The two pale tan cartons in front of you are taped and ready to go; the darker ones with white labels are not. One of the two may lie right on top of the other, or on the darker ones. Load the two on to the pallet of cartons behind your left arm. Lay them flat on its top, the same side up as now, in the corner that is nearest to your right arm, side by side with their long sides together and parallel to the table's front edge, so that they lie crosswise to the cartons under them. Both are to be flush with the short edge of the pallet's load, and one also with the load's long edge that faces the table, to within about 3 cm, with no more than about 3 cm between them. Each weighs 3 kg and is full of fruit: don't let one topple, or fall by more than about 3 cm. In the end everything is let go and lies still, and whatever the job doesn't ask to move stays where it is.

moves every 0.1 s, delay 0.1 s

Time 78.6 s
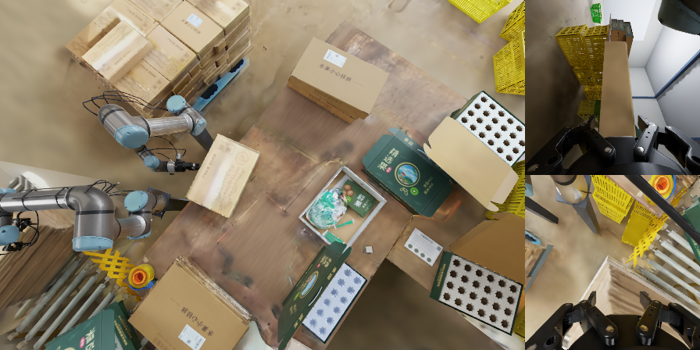C581 R215771220488599497492496400087 L403841320600500499500400500087

L533500500
L526500500
L517497500
L510495500
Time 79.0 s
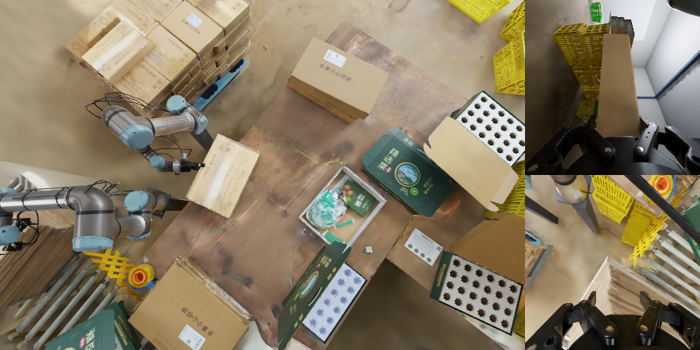C581 R215771220488599497492496400087 L412841320600500499500400500087

L506494500500499500460
L503495500500499500460
L502496500500499499460
L501497500
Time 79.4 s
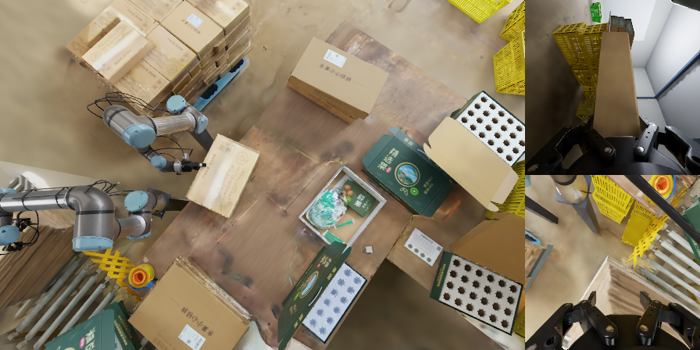C581 R215771220488599497492496400087 L413840320600500500500400500084

L500498500500500500460
L501499500500500500460
L501499501501500500460
L501499501501500500460
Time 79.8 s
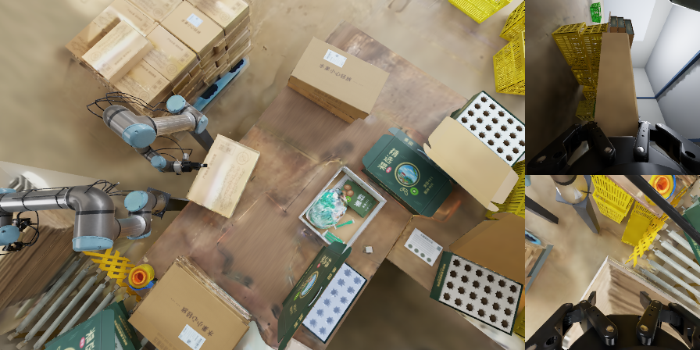C581 R215771220488599497492496400087 L413839320600500500500400500068

L501500501501500500460
hold
L501500500501500501490
L501500500501500502490
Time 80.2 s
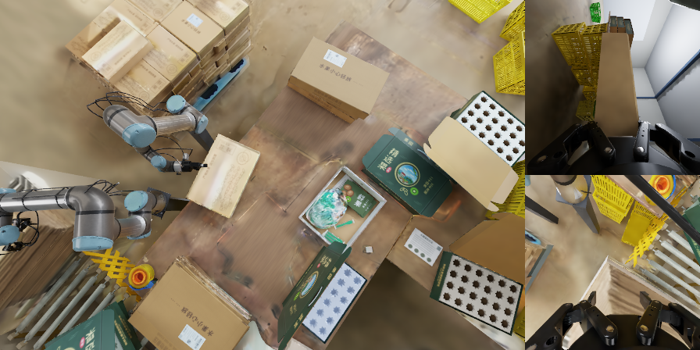C581 R215771220488599497492496400087 L413839320600500500500400500068

L502491499502500505490
L503483498503500508490
L506469497505500513490
L509459495507500517490
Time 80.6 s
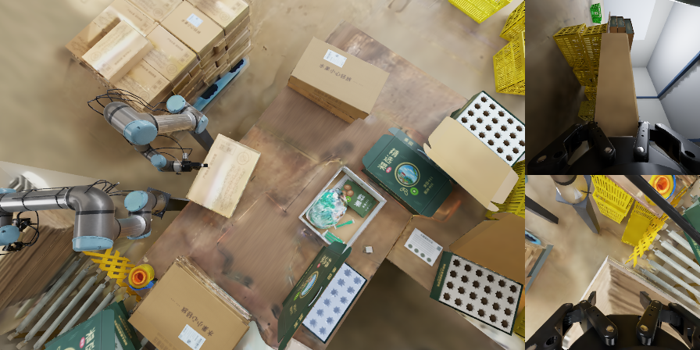C581 R215771220488599497492496400087 L414837320600504500504400498068

L513449493509500521490
L517442491510500524490
L522438489511500526490
L526436487511500526490
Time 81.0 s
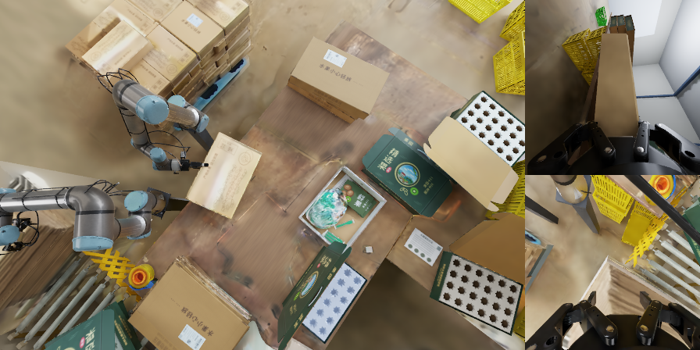C581 R215771220488599497492496400087 L417826319598520501520402490067

L531436485511501527490
L534436483511501527490
L538438481511501527490
L541440480511500527490
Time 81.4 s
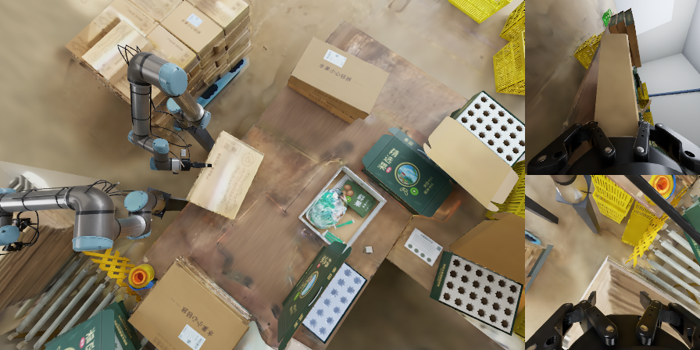C581 R215771220488599497492496400087 L424812316591541505541411481067

L545443478511500527490
L548446477511500528490
L551449475511500528490
L554453474511500528490
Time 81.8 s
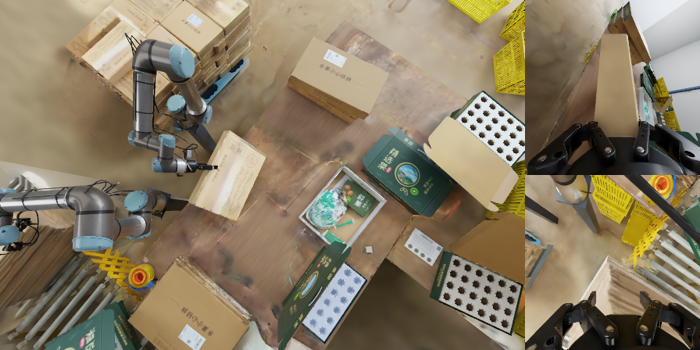C581 R215771220488599497492496400087 L434799311579560510560425472067

L556457473511500528490
L558461471511500527490
L561466470511500527490
L562470470511500527490
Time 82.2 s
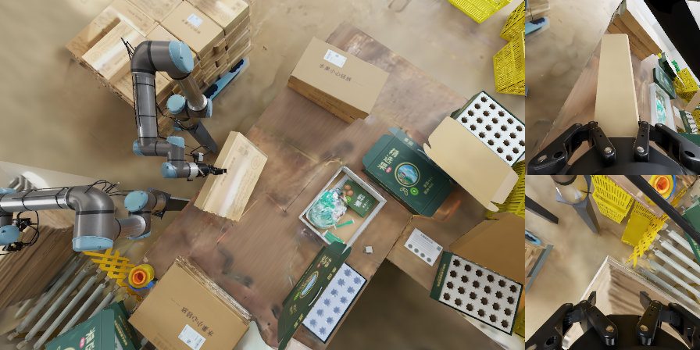C581 R215771220488599497492496400087 L447788306563575518576445466067

L564475469511500527490
L565480468511500527490
L561484471510500525490
L556487473509500523490
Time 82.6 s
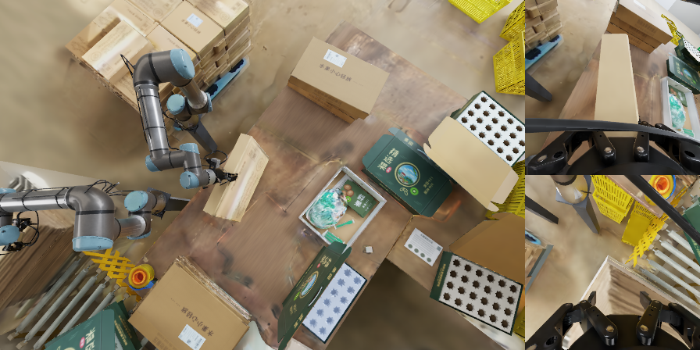C581 R215771220488599497492496400087 L463781298542587527587470461067

L546488478507500519490
L538488481506500515490
L531487484505499512490
L527485486504499510490
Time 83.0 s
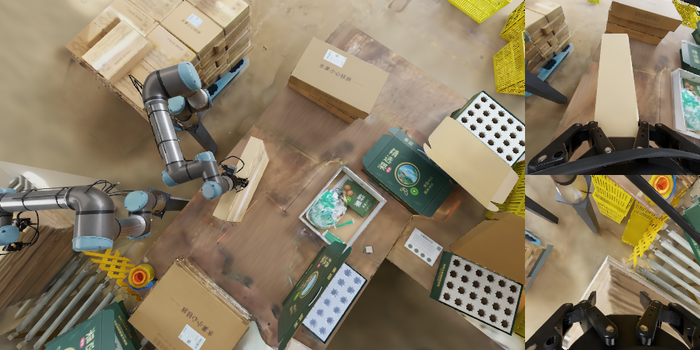C581 R215771220488599497492496400087 L474780294528590533590487459067

L525484487503499509490
L522484488503499508490
L519486489502500507490
L517487490502500506490
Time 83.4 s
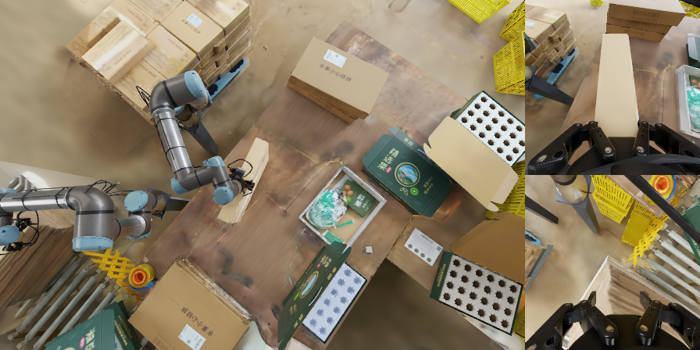C581 R215771220488599497492496400087 L479777291521591536591495459067

L513490492501500504490
L510491494
L507493495
L504495496
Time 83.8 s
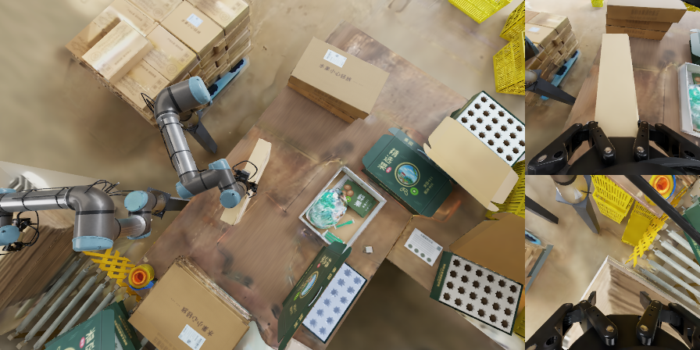C581 R215771220488599497492496400087 L482775290517591538591500459067

L503496497
L502497497
L501497497
L501497497
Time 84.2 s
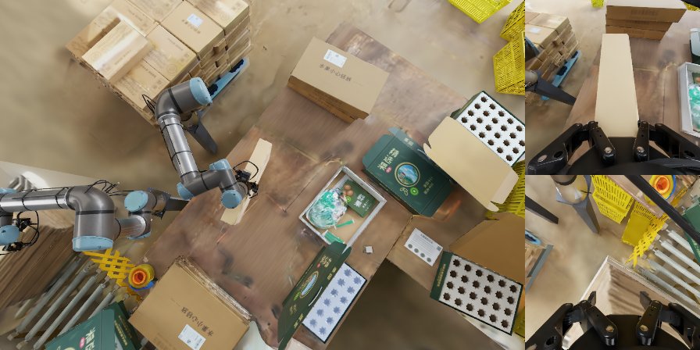C581 R215771220488599497492496400087 L483775290517591538591500459067

L501497497
L501497497
L501497497
L501496498
L501496498
L501496498
L501496498
L501496501
L500495504499498500490
L500494513499496499490
L499492522499495499490
L497489534499492499490
L496488544499491499490
L493486557499488499490
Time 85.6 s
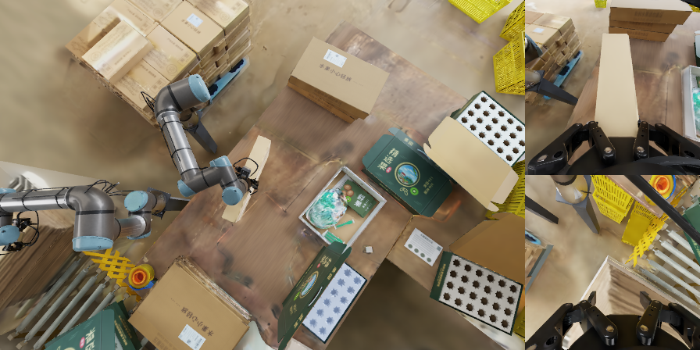C581 R215771220488599497492496400087 L482774296515591539593501463066

L491484568499486499490
L488482581499483499490
L486481592499481499490
L483480603499479499490
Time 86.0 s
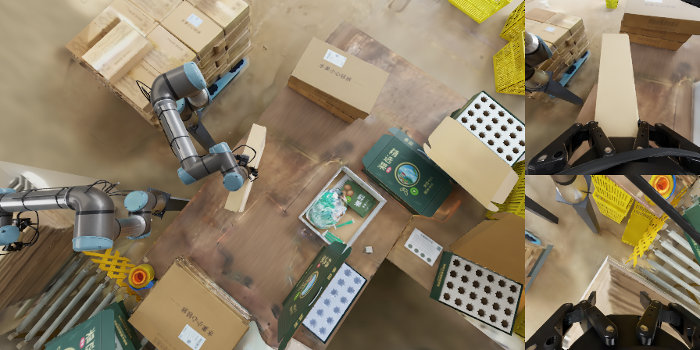C581 R215771220488599497492496400087 L480770313510591540597501474066

L480480611499478499490
L478481616499477499490
L476483619500476499490
L475485620500476499490
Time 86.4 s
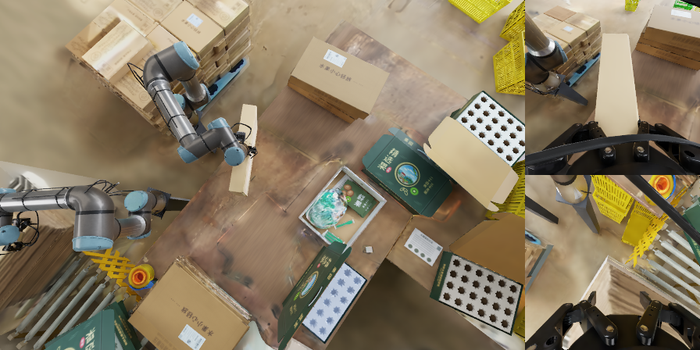C581 R215771220488599497492496400087 L475766340503591541600501492066

L474487621500476499490
L472489621500476499490
L471490621499476499490
L468493621499475499490
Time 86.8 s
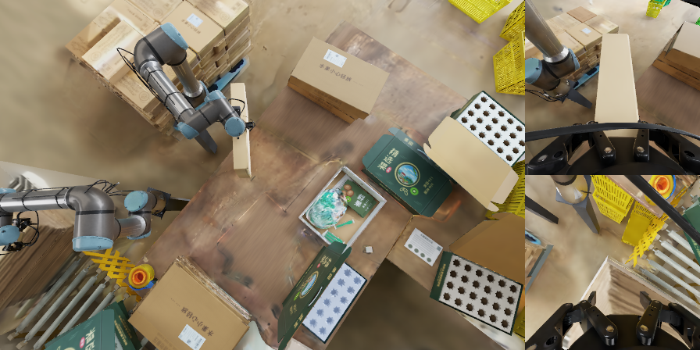C581 R215771220488599497492496400087 L470764366496591541600500509066

L466495620499475499490
L463498619500474499490
L460499618500474499490
L455502616500473499490
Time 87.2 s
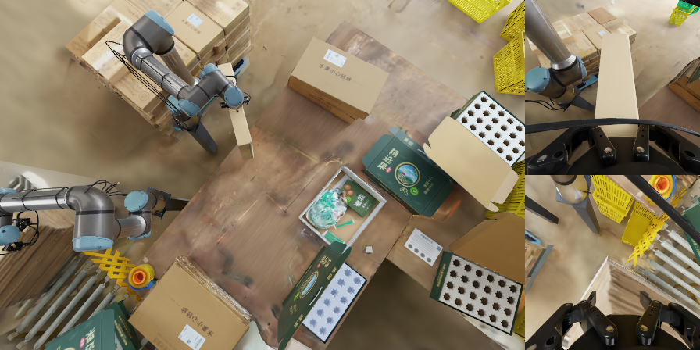C581 R215771220488599497492496400087 L460763399487591539595500531066

L451503614500473499490
L446505612500472499490
L442507610500471499490
L437509607500470499490
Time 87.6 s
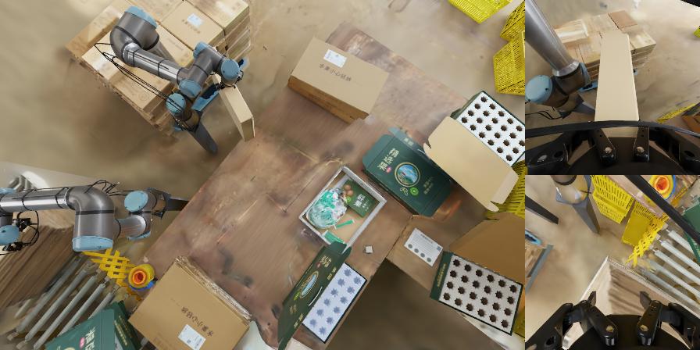C581 R215771220488599497492496400087 L450764423480591535587500549066

L433510604500469499490
L427512600501467499490
L423513596501466499490
L417514591501465499490
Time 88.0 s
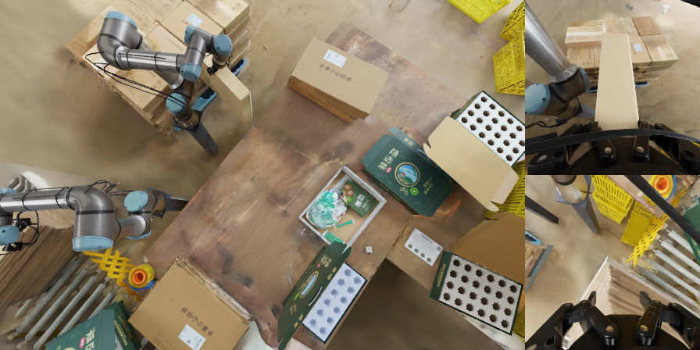C581 R215771220488599497492496400087 L434767448471591529572500570066

L414515588501464499490
L409516583500463499490
L405517579500462499490
L401517573501462499490
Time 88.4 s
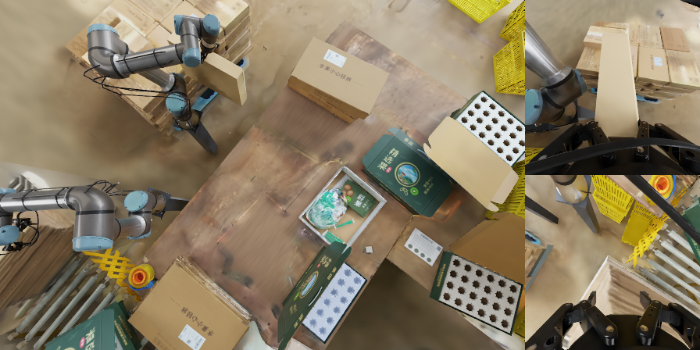C581 R215771220488599497492496400087 L414771470464591519548500588066

L398518569501462500490
L395519564501462500490
L392519560501463500490
L389520556501463500490
